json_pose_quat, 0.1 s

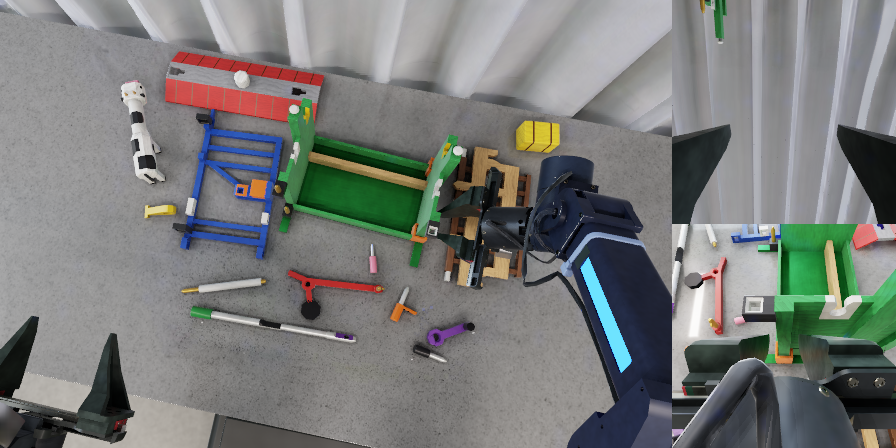R 477 -146 106, 5 71 -71, 100 -8 0, 29. L 246 248 290, 100 -2 -9, 2 100 -5, 86. Camera 311 -16 768, 21 3 -98, 18 -98 1
{"right": {"position": [0.477, -0.146, 0.106], "rotation": [0.261, -0.678, -0.627, -0.281], "gripper": 0.029}, "left": {"position": [0.246, 0.248, 0.290], "rotation": [0.672, -0.009, 0.740, -0.025], "gripper": 0.086}}

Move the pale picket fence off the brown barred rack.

{"right": {"position": [0.477, -0.164, 0.119], "rotation": [0.248, -0.668, -0.642, -0.284], "gripper": 0.030}}
